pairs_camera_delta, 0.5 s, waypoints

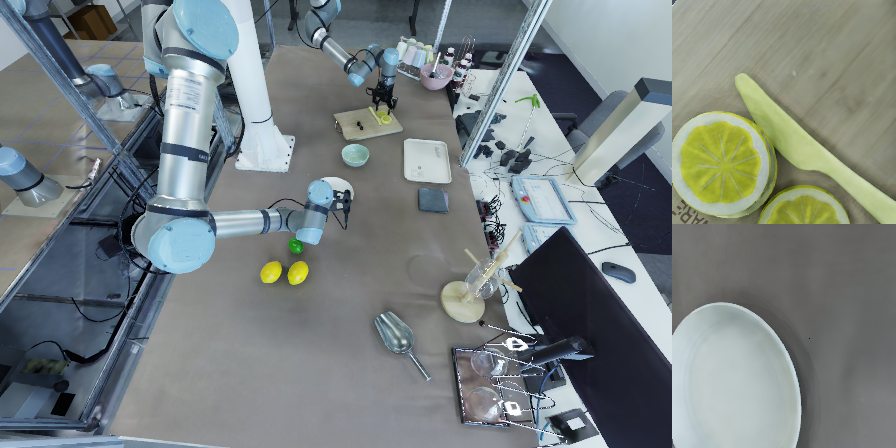R -43 -66 1171, 2 10 100, -4 99 -10, 32. L 268 -644 1649, 0 58 82, -85 -43 30, 72. Camera 997, 1 -58 -81

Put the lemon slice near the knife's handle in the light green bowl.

R: position x=+0 y=+0 z=+0 grip=+1 | L: position x=+0 y=+6 z=+8 rotation rx=+0.1 ry=+0.0 rz=-0.1 grip=-1
